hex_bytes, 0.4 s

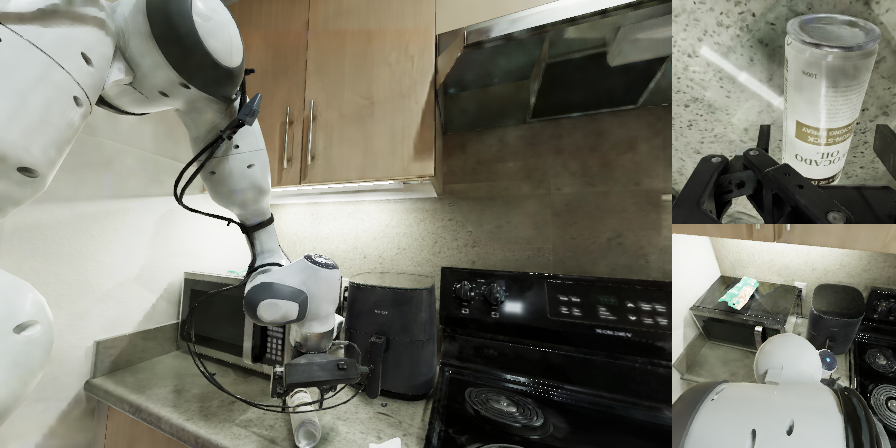R -61 351 622, -10 94 31, -96 -1 -28, 77. Camera 391, 0 -8 100, 100 -4 0

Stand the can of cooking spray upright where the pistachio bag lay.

7367FF866816ABE7F1233
